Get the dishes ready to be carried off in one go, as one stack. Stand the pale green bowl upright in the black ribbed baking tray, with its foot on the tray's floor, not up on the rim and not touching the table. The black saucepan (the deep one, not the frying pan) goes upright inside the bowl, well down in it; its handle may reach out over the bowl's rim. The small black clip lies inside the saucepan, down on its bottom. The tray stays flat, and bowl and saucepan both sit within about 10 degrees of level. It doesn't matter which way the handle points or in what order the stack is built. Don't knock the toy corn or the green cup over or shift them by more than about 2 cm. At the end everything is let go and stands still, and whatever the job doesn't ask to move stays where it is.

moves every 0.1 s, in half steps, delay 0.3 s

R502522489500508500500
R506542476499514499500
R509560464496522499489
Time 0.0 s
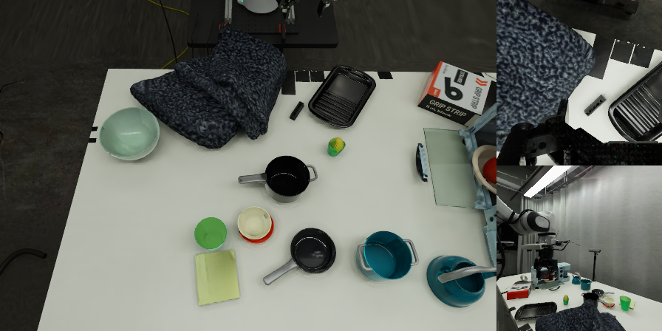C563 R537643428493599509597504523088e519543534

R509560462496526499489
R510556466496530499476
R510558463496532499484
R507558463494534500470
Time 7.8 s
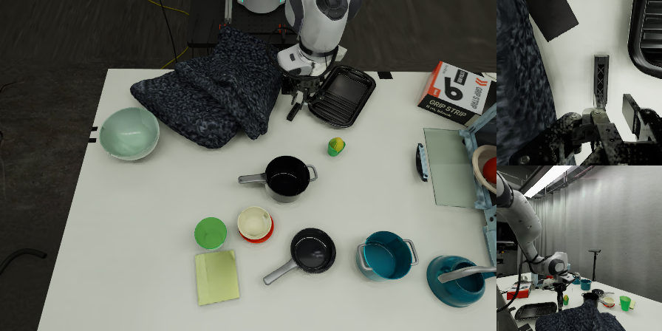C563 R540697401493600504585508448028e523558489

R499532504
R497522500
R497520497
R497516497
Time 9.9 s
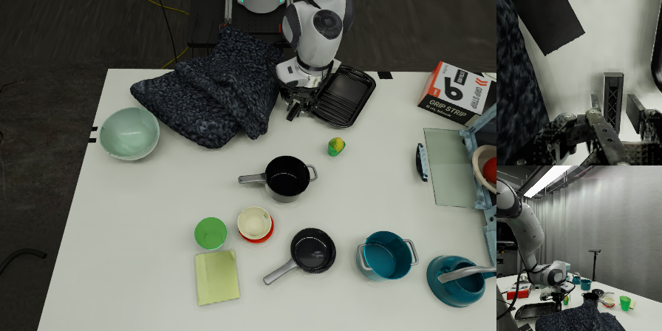C563 R539710404492600505585510448030e524563483

R500500500500500500481
R500500500500500500481
R501486499
R501474499
R500452489
R499442480
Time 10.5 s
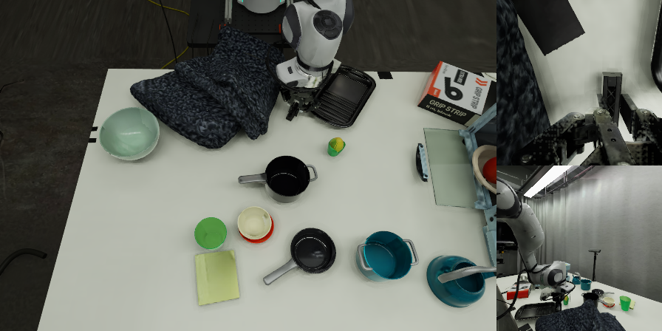C563 R539709403492600505585510448020e524562483

R496436458499500499490
R491438445497500497490
R490448444
R491456448497498497490
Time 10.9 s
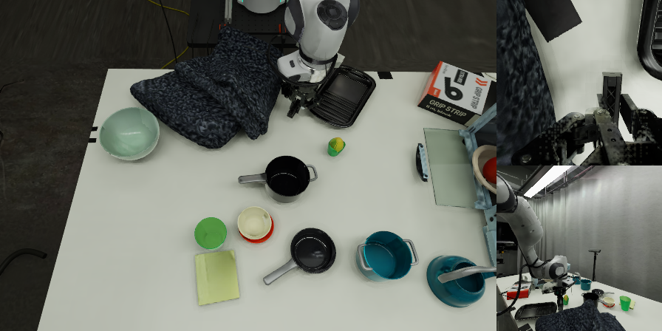C563 R539698398491600504585510447020e524560486

R494462448
R494464448497500497490
R493466446497500497490
R494468445
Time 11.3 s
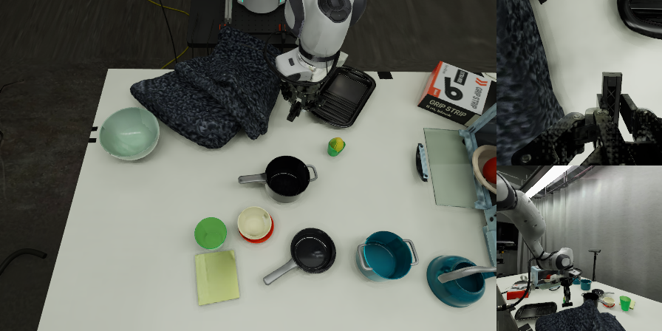C563 R536689388492600501585507448019e523560486

R493474444497500497490
R494474439
R492478438497498497490
R492480438497498497490
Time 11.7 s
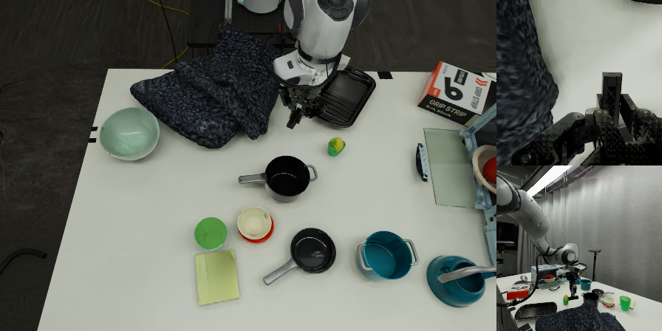C563 R535682377493600498585505447019e522562483

R492486435
R491492437497500497490
R494500434
R492506435
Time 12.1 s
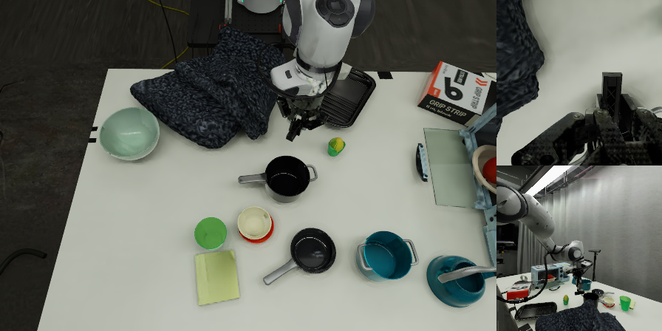C563 R533678364494600495585503448019e521568477

R496504461
R496506466500500497490
R496508469
R493514461497498497490
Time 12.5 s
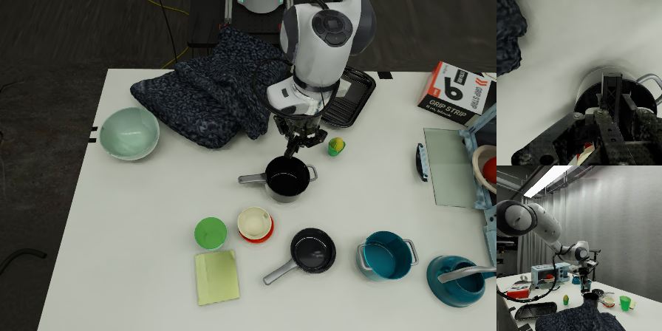C563 R531678351494600494585501447019e521577470

R496512475
R500508486
R500506489
R500514486
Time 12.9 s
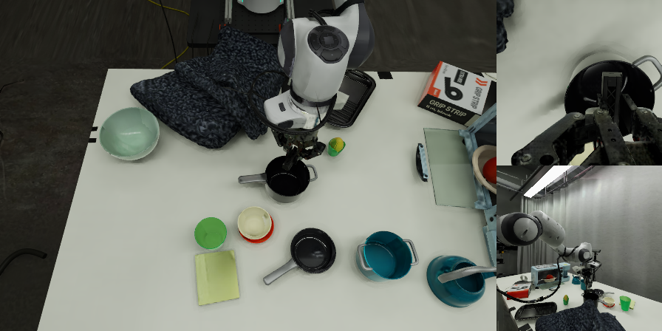C563 R530681345495600493585500448019e521584465

R498514487
R498510490
R498508490
R500510489
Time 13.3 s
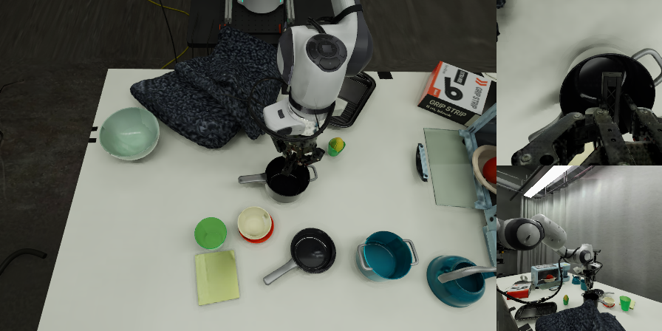C563 R529683342495600492585500448019e521587463

R500508492
R500502497
hold
hold
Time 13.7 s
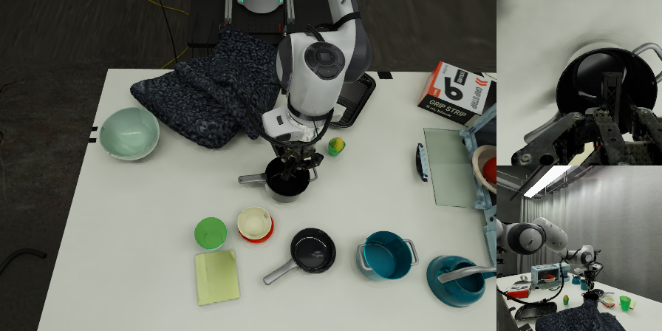C563 R529685340495600492585500448019e521590462

hold
R499512499
R496528496
R494550495
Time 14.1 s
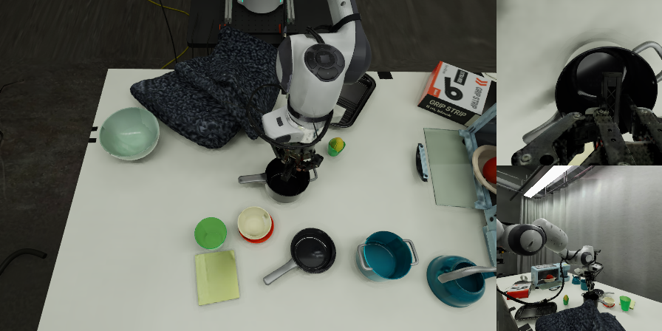C563 R529685340495600492585500448019e521592461

R497560492
R500536494
R500528494
R498526496
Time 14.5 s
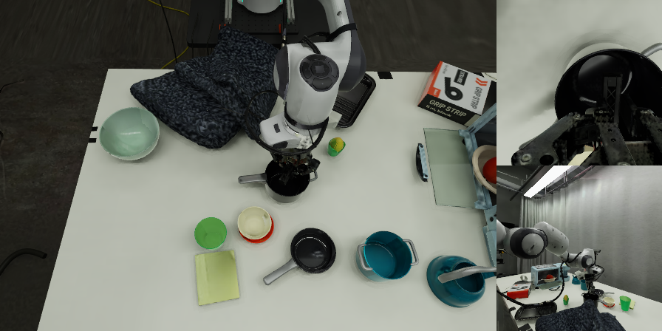C563 R528692340496600493585500448019e521594460

R498534496
R498530493
R500520494
R500518497
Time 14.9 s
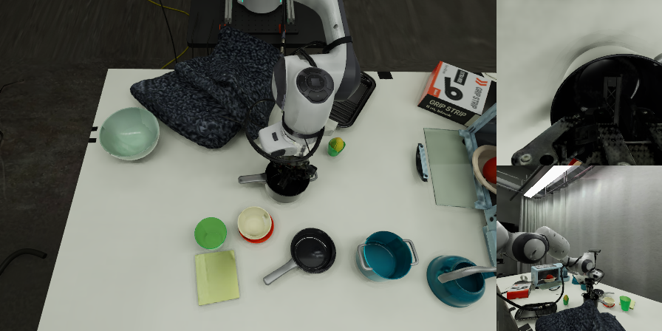C563 R528699339496600493585500448019e521598459

R500514497
R500510497
R500510497
R500514497
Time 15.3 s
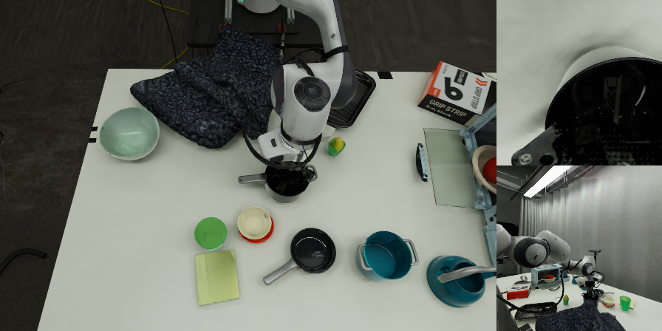C563 R527703339496600493585500448019e521602458

R500514497
R500512497
R500506497
R500504497
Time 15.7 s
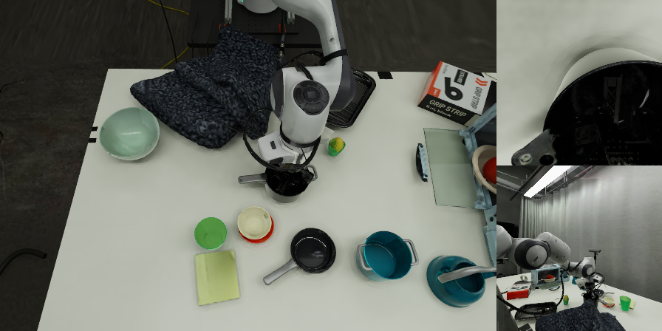C563 R527706339496600493585500448019e521603457

hold
hold
R501500499500500500514
R501500499500500500505
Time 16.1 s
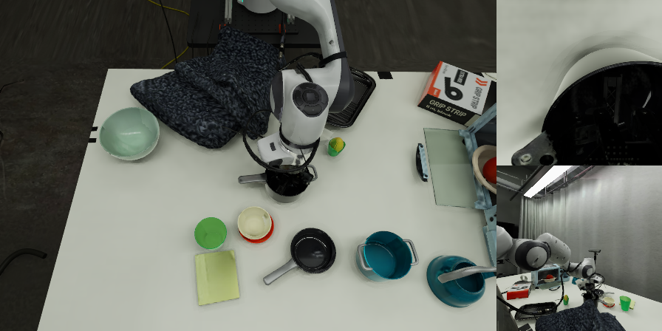C563 R527707338496600493585500448019e521604457

R501500499500500500505
hold
hold
hold
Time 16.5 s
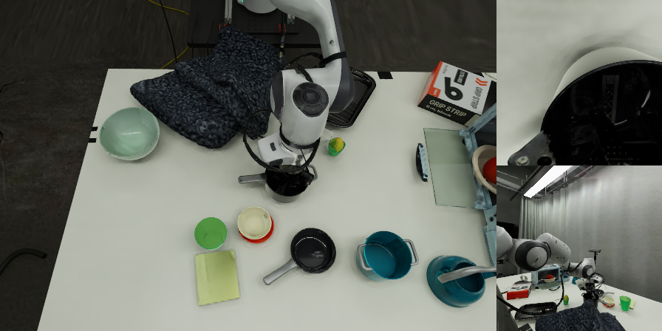C563 R527707338496600492585500448025e521604457

R501474501
R502450504
R505414510
R503400514
R479418516
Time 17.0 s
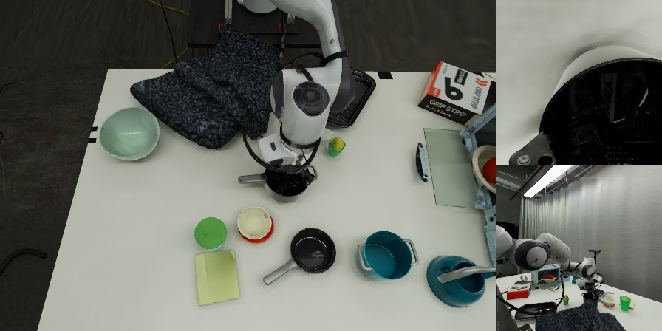C563 R527704338496600492585500448024e521602458

R454442520504500501500
R437468520506500503500
R441470519
R447470519503498503500
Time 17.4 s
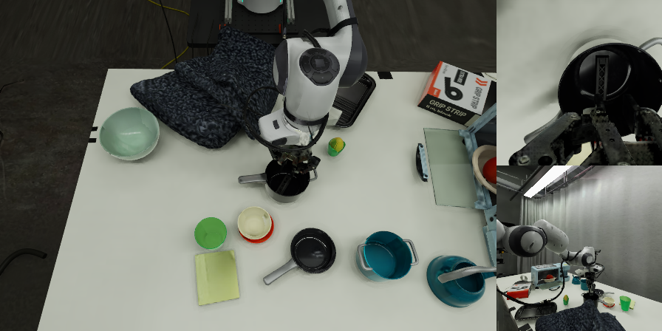C563 R525686340495600493585500448024e520592461

R440472520504498504500
R438478519504498504500
R440480517504498504500
R438482519504498504506
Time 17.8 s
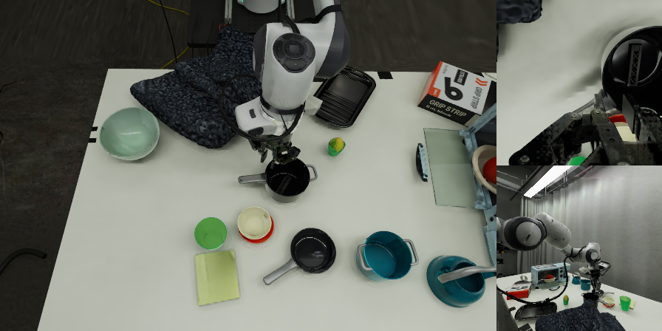C563 R513680343493600496586503448024e516587464

R435482519506500505506
R435484519504500504506
R437486517504498504500
R435488519504498504500
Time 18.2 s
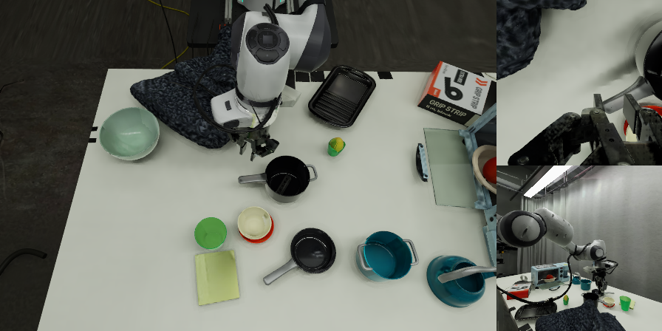C563 R500676347491600499586507449028e512584465

R434492520506498505500
R435494519506498505500
R435494516506498505500
R435496516504498504500
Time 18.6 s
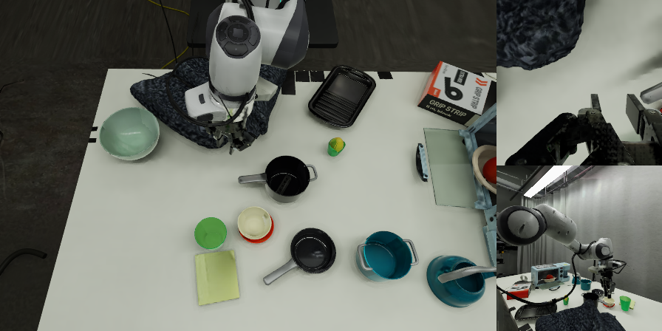C563 R486673350488599502586512450031e508583466

R435500516504498504500
R434504518504498504500
R434506518504500504500
R434508518504500504500
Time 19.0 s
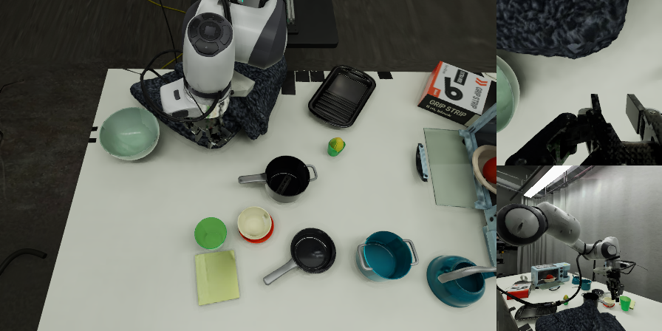C563 R471672354485599506586516452031e504584466

R434508518504498504500
R437508517504498504500
R437510517
R462508511
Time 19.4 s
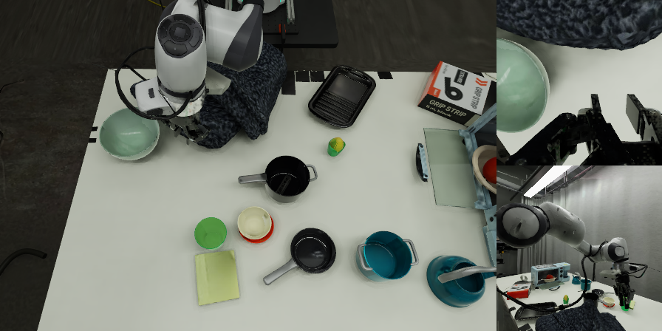C563 R459674358482598509586520453031e501585466

R468508508500500503500
R471510508
R459512511503498503500
R472510507
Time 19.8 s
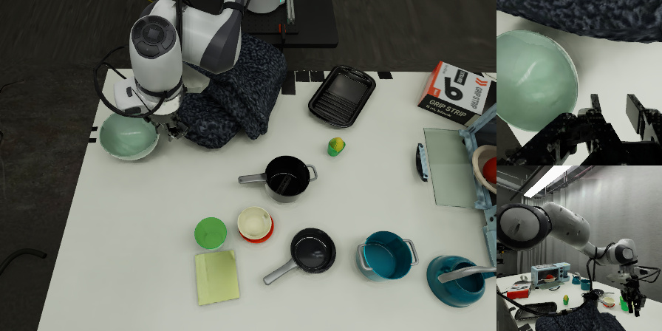C563 R448675361481598510586522454031e497587466

R484508502
R489510503
R482512508
R482510505
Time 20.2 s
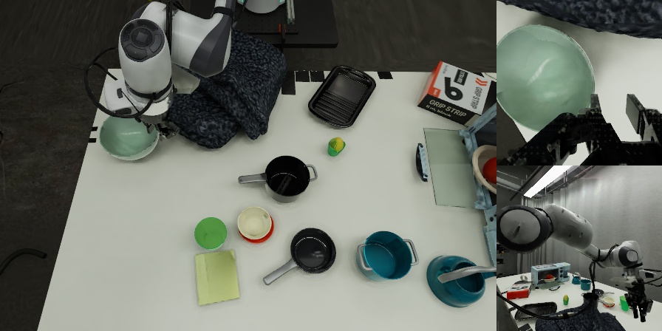C563 R442677362480597511586523454031e495588466

R489508503
R489508503
R486510503
R486510503
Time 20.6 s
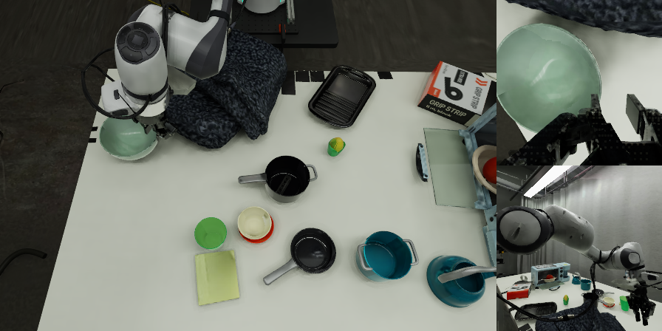C563 R440679363480597512586523454031e494589466

R493504502
hold
hold
hold
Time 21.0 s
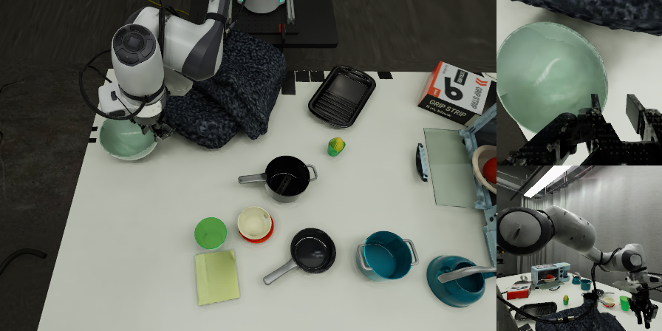C563 R437681364480597512586523454031e493590466

R497516500
R494532500
R489548500
R487546502
R490534502
R493526502
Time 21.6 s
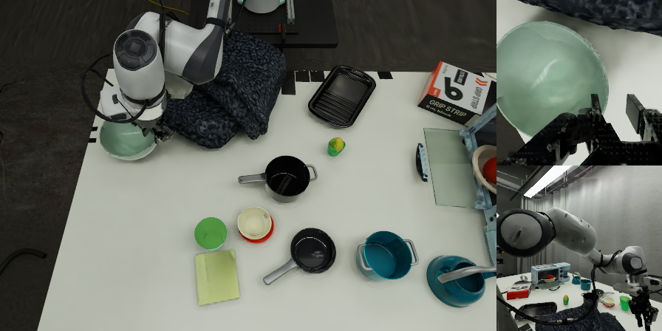C563 R437685364480597512586523455031e493591465

R496522502
R494522503
R496514502
R496512502
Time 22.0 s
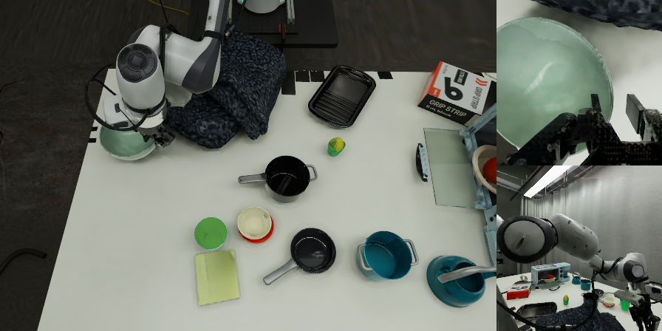C563 R435692365480597511586523455031e492594464

R496512502
R496516502
R494514500
R494512500
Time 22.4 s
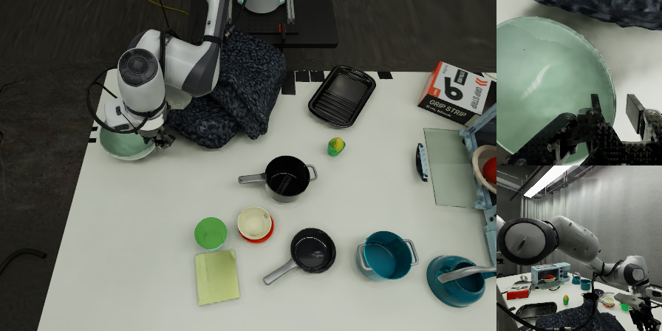C563 R435695365480597511586523455031e491595464

R497506500
R499504499
hold
hold
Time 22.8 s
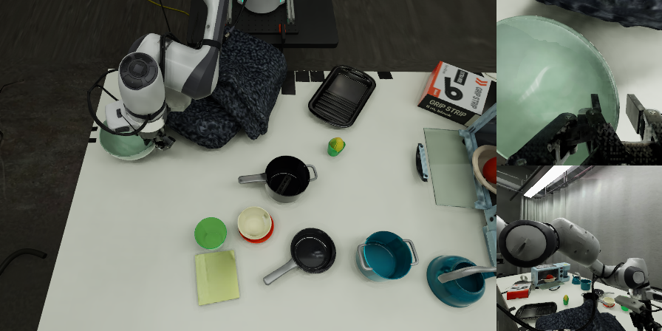C563 R434697365480597511586523455031e491596464

R500500500499502501469
R500500500499502501469
R499500501500500500471
R499500501500500500482
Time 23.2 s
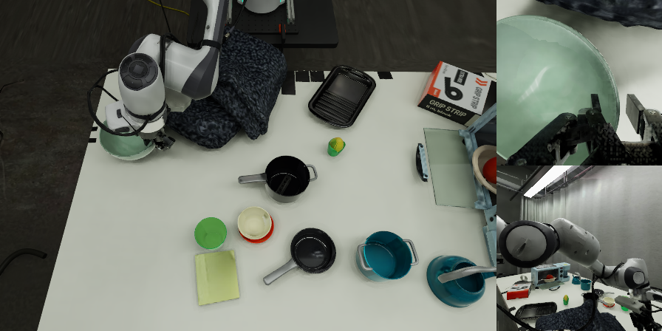C563 R434698365480597511586523454030e491596464

R499498501500500500492
R500500500500500500493
R501500501500500500493
R500486500500500500493
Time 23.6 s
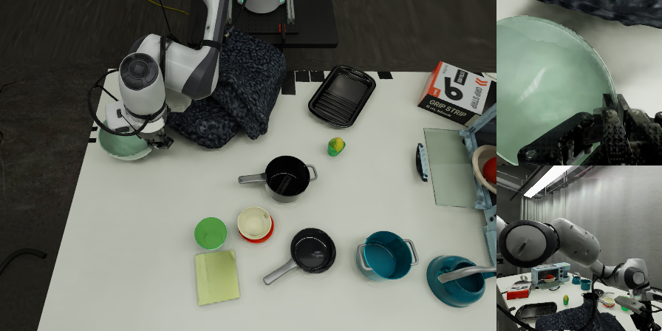C563 R434698365480597511586523454007e491596464

R500472500
R506446500
R508432500
R528418496
R544414492
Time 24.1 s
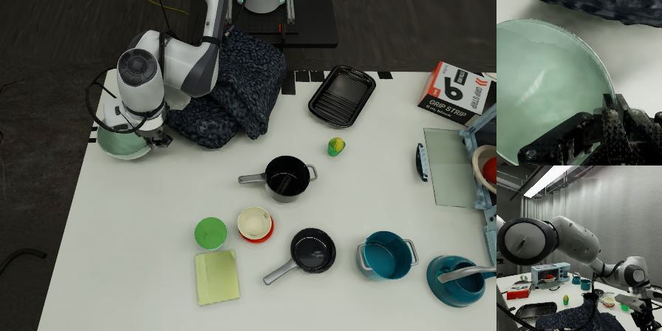C563 R434694365479597511586523454007e491594465

R565420487
R575430485
R572452485
R565464487
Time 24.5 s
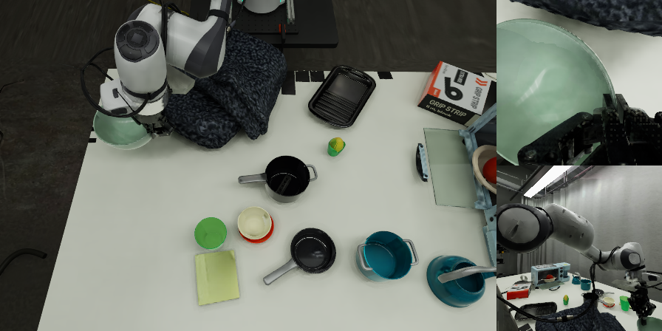C563 R441677364479597511586523454007e495587467

R555472488
R556474490
R562474490
R563476488
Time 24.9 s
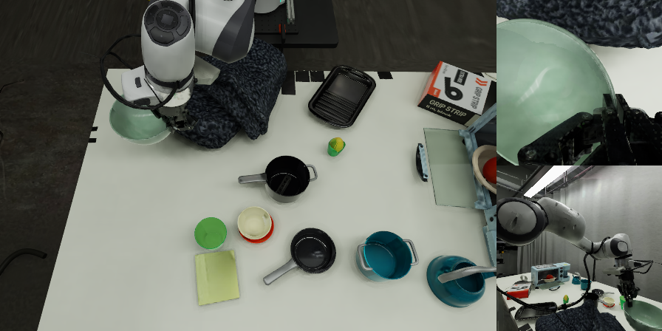C563 R455667360480597511586523454007e501583468

R562478490
R562480490
R563482491
R565482492
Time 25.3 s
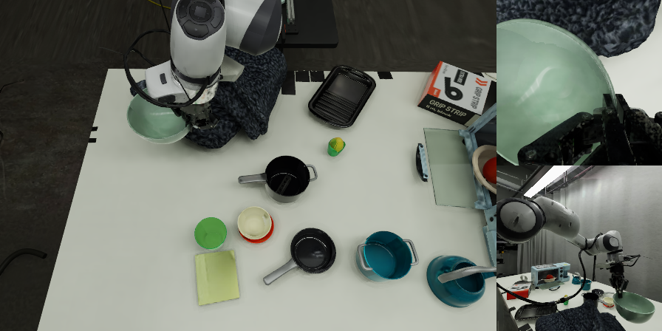C563 R468662358480597511586523454007e505581468

R565484495
R562484495
R564484497
R566484499
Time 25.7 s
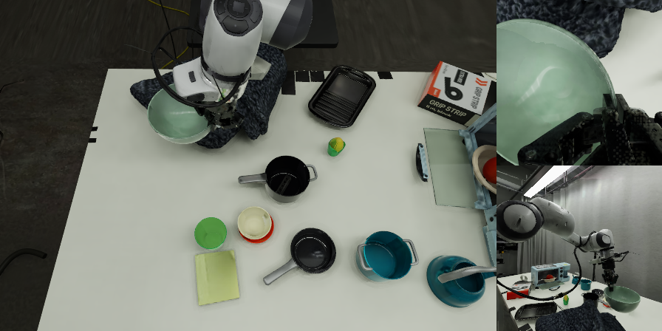C563 R482659356480597511586523454007e510581467

R565484501
R565486507
R565490512
R563494515
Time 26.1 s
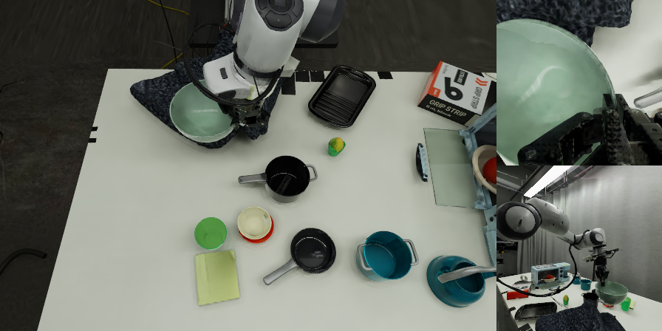C563 R498656356480597511586523454007e516579468

R564496519
R563500521
R560502524
R560506526
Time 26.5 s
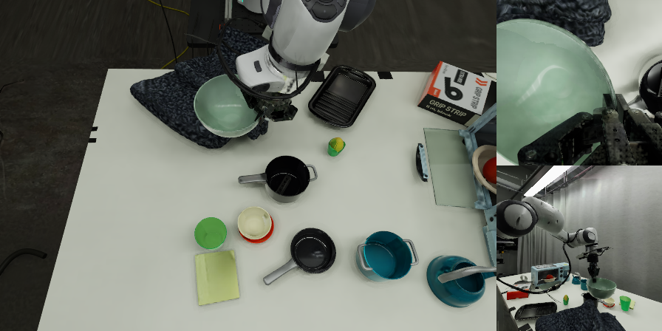C563 R510654358480597511586523454007e520577470

R560510529
R557510529
R557512529
R556514531
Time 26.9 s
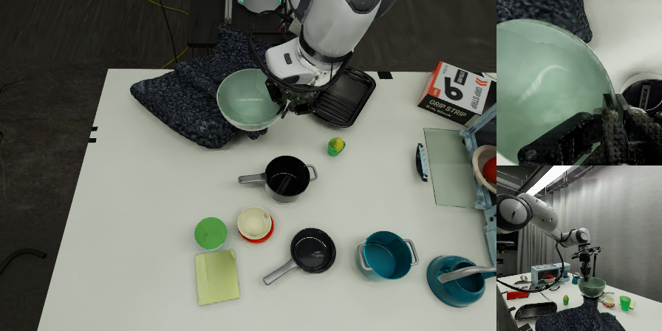C563 R523655363480597511586523454007e524572473

R555516532
R556516534
R556516534
R555518532
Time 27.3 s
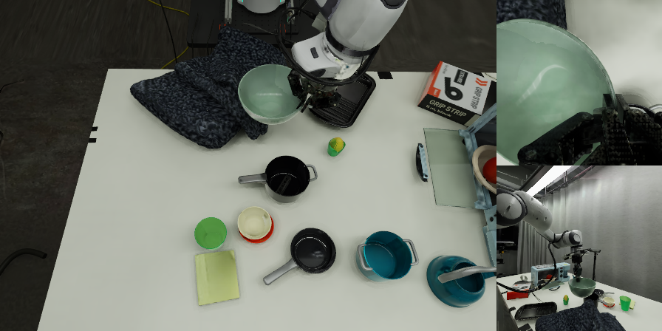C563 R535658370480597511586523454007e527568478

R555518532
R553518534
R553518534
R553520534
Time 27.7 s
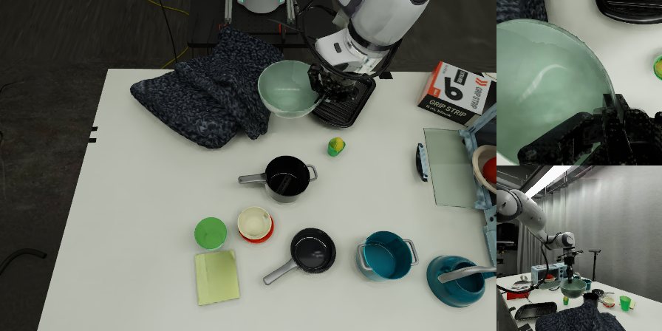C563 R547662377479597511586524454007e530566481

R553522531
R553522531
R555522532
R553522534
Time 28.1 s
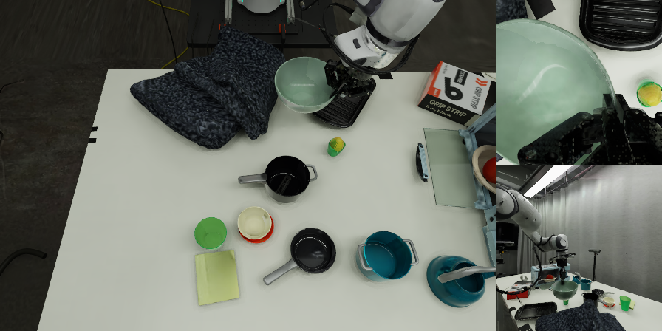C563 R559666384479597511586524454007e533564484

R551520534
R552522532
R552522532
R552524532
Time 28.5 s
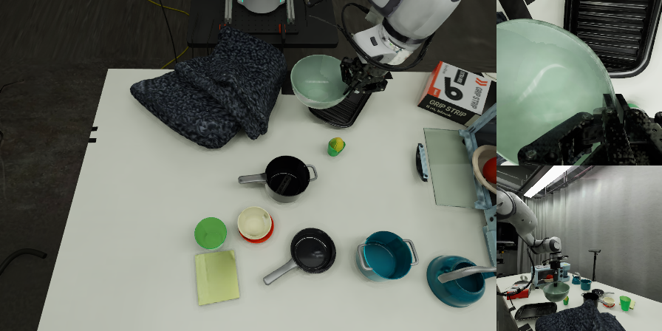C563 R570671391479597511586524454007e536563485

R552526532
R550528531
R548526528
R532516516
